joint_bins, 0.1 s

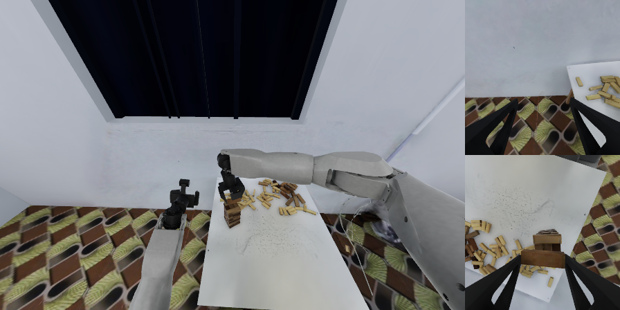R joints -82 -16 99 82 -6 42 95, 526 59 213, -26 -18 -95, -32 94 -9, 71. L joints -8 10 4 -116 1 46 1, 581 303 187, 89 8 -46, 1 -99 -15, 89. Torso joints -485. Base. Camera 154 61 769, 79 1 -61, 1 -100 0

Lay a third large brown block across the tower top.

128 129 129 127 128 129 128 86 128 128 128 128 128 128 128 252 128 128 128 128
